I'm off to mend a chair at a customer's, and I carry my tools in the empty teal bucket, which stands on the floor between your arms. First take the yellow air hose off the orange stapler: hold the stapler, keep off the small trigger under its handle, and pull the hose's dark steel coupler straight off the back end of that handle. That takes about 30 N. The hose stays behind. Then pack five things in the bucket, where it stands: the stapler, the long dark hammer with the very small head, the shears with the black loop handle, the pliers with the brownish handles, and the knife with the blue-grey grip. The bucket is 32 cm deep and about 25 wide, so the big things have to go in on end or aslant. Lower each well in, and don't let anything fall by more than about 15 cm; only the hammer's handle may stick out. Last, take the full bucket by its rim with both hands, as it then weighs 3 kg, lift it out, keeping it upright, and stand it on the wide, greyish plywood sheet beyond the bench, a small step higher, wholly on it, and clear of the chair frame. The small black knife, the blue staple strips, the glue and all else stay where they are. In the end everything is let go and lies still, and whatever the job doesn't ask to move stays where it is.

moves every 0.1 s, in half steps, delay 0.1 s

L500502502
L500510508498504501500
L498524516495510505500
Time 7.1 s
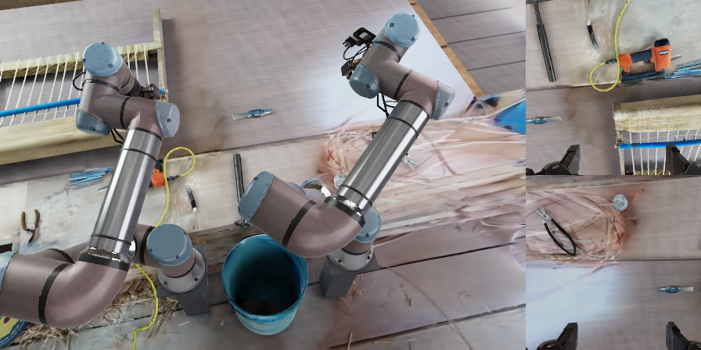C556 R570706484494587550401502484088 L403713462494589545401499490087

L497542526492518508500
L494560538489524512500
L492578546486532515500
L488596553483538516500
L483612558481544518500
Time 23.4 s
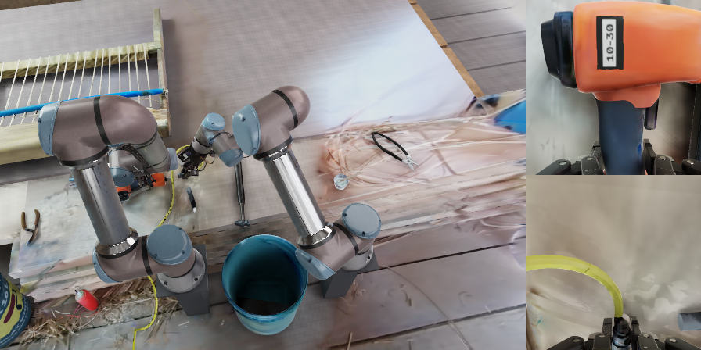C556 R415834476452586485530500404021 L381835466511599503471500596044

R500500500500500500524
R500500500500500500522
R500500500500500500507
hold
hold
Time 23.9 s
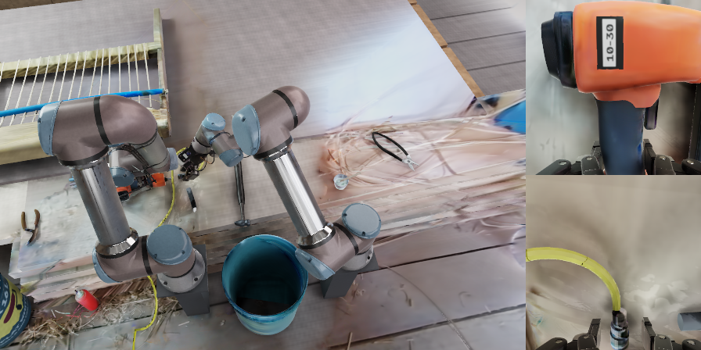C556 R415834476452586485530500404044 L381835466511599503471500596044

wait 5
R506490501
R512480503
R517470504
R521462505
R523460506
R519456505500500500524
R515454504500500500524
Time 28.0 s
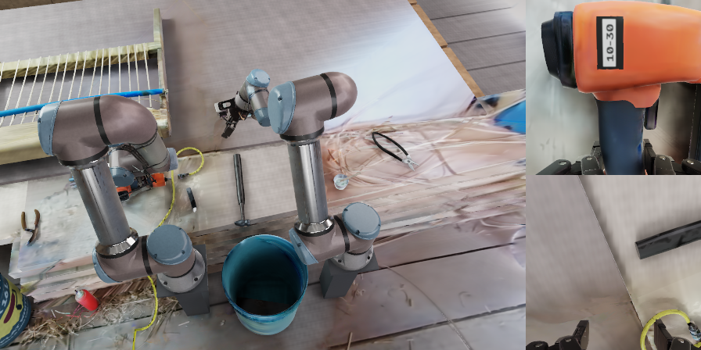C556 R460808515456590501477490403068 L381835466511599503471500596044

R727464614486572492500
R783458619482588491500
R740464595485574494500
R794458592483590494500
R722468561487568495500
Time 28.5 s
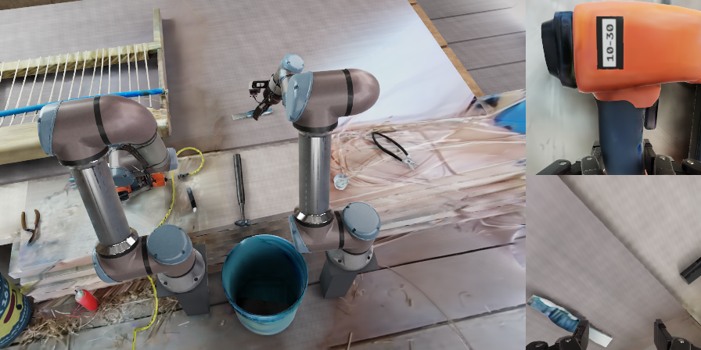C556 R495803533462592510442484420068 L381835466511599503471500596044

R779460555483584494500
R714470536486564497500
R780462527483584496500
R717470515486566497500
R783462499484586498500
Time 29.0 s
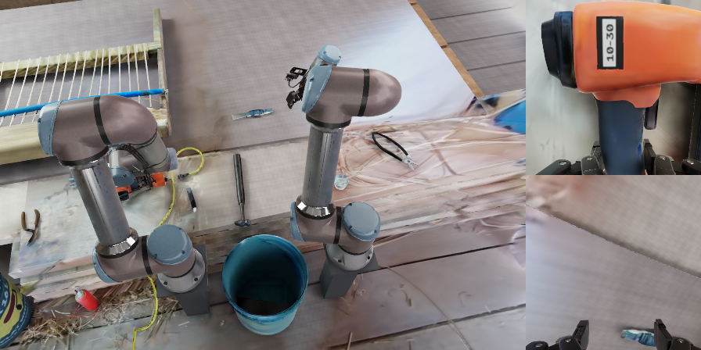C556 R532798541469594516416481450068 L381835466511599503471500596044

R719470492488568497500
R781460467484588498500
R717470469488568499500
R774460438484590500500
R710470447488568499500
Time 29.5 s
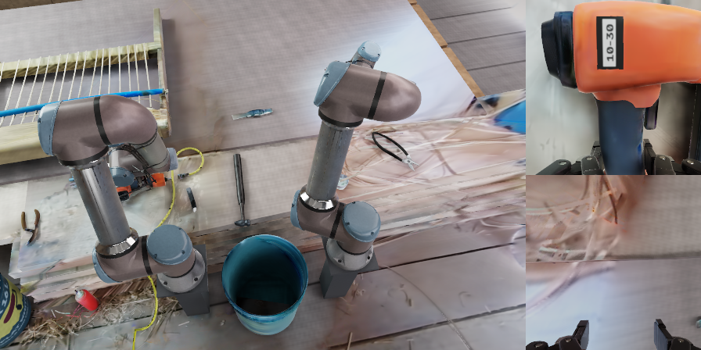C556 R574793539479596520402480492068 L381835466511599503471500596044

R765462411484590500500
R701470426488568499500
R749462384485590500500
R687470406487570501500
R729462363485590502500
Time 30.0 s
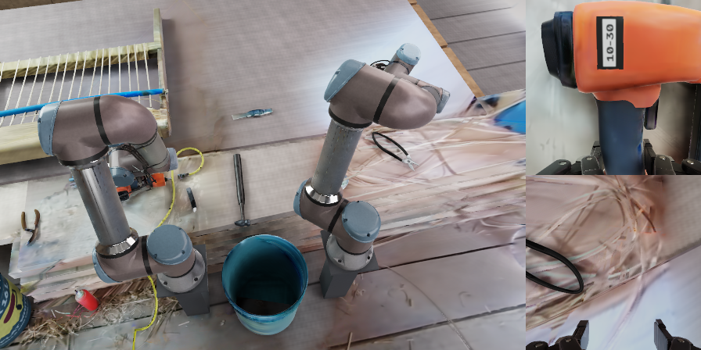C556 R609787527487597520408481534068 L381835466511599503471500596044

R673472390489568501500
R707464345487588503500
R656472375489568501500
R684466331487586503500
R697460288484600504500
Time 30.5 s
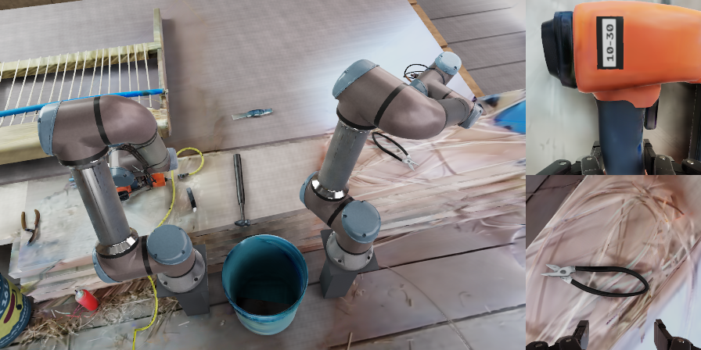C556 R637783507494598518429483569068 L381835466511599503471500596044

R658468320487584503500
R661464285486594505500
R650462262486602505500
R614470306489582503500
R607466286489588503500
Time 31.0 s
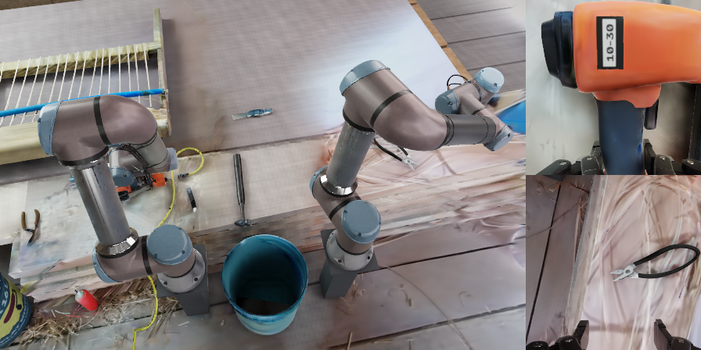C556 R661778480499599513466488593068 L381835466511599503471500596044

R593466274488592505500
R584464255488598505500
R561472305491578504500
R546472305491576504500
R531474314491574504500
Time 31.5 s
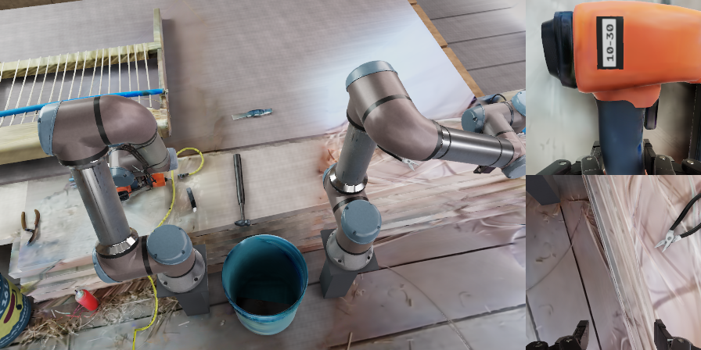C556 R675773447501600507512493599068 L381835466511599503471500596044

R521474315491574504500
R512476324491570504500
R505480344493562504500
R499484374493550504500
R498488411495536503500
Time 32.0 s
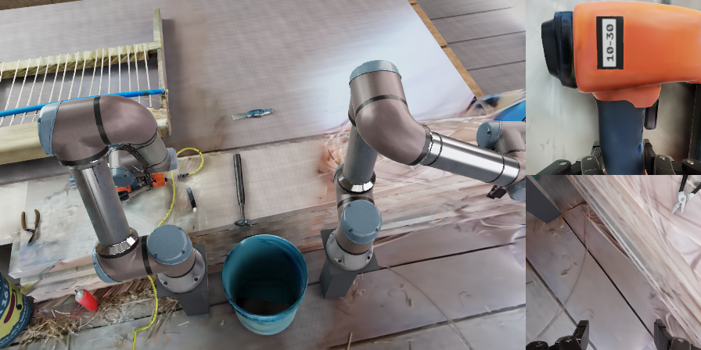C556 R678769421501600502547498588068 L381835466511599503471500596044

R496492443498524501500
R498494468498514501500
R498496483500508500500
R498498491
R499498496
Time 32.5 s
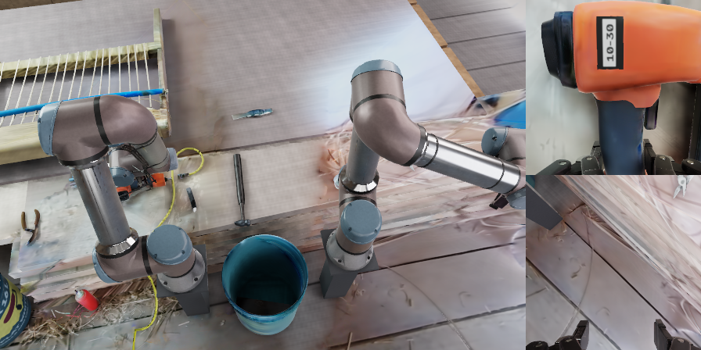C556 R678768412500600500557500582068 L381835466511599503471500596044

hold
hold
L498488500500500502490
L498476500499500504490
L496464499499500506490
L496456501498500508490
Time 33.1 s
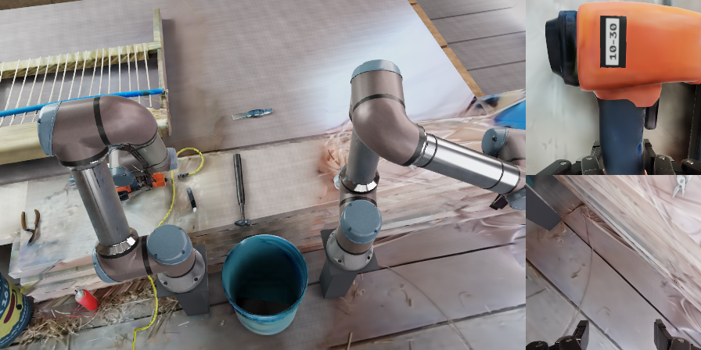C556 R678768411500600500558499581068 L381834465510599503471500596043

L495452503498500508490
L495452503498500508490
L493450502500500508490
L491448504499500510490
L489448503499500510490
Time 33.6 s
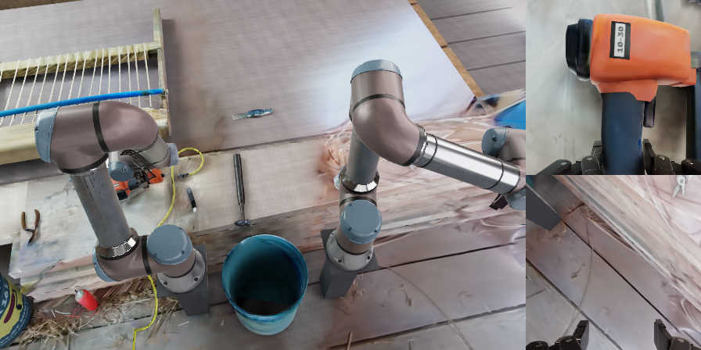C556 R678768411500600500558500581068 L381828465506600501471501596043

L487448503499500510490
L487448503500500508490
L485448502500498508490
L485448502500498508490
L487450503500500508490
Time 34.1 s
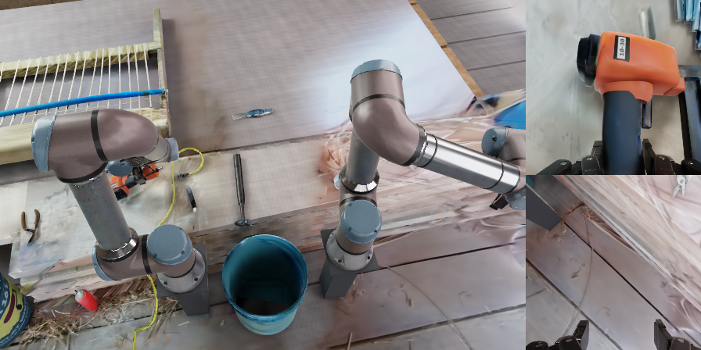C556 R678768411500600500558500581068 L379821464502600500471501596043

L487450503500500508490
L487450503500500508490
L487448503500500508490
L487448503500500508490
L487446503498500508490
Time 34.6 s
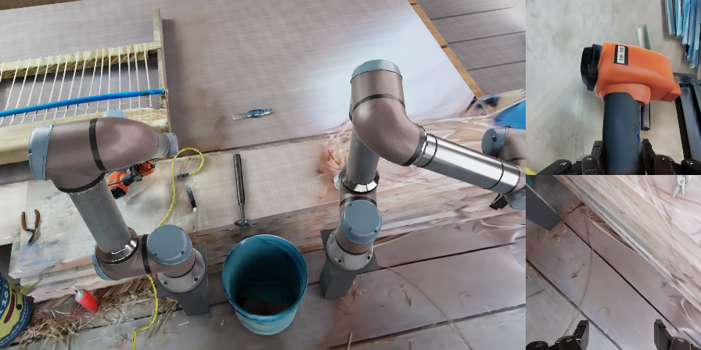C556 R678768411500600500558500581068 L377813464498600499471501596043

L487446503498500508490
L487446503500500508490
L489456503
L491456504
L493454504
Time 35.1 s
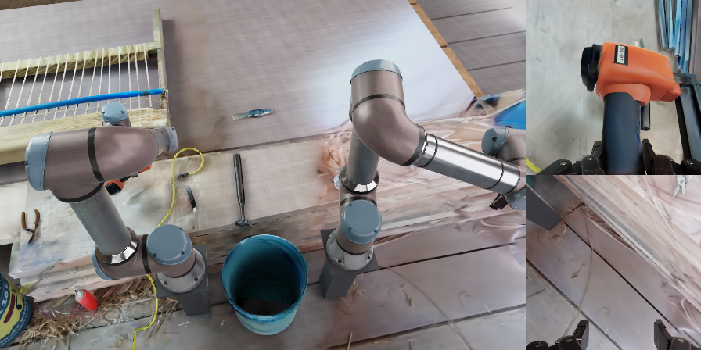C556 R678768411500600500558500581068 L376807463495600497471501596043

L495450505
L497448505
L497446505
L499446506
L499454506
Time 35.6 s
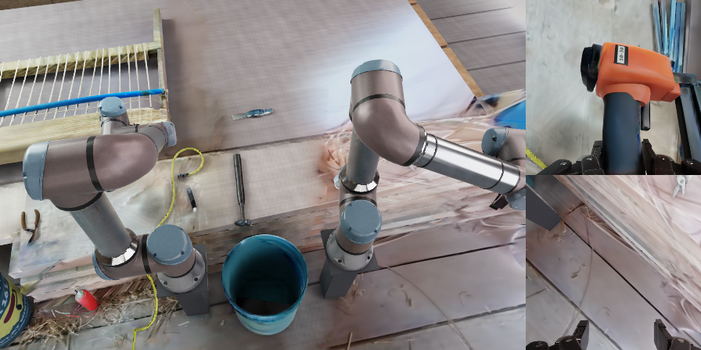C556 R678768411500600500558500581068 L375800463494600498471501596043

L499464506
L499476506
L497484505
L497490505
L496492507
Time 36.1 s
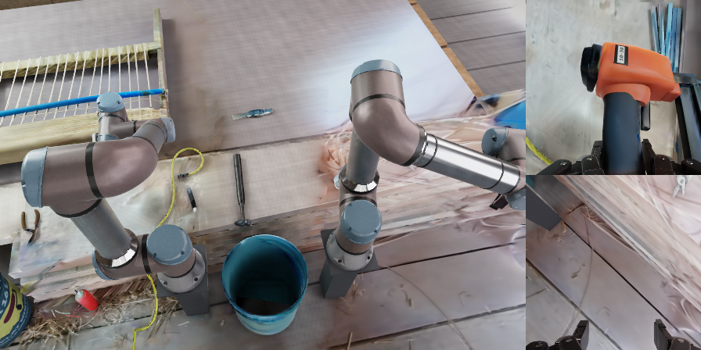C556 R678768411500600500558500581068 L375796463494600498471501596043

L496494507
L497494505
L499496504
hold
hold
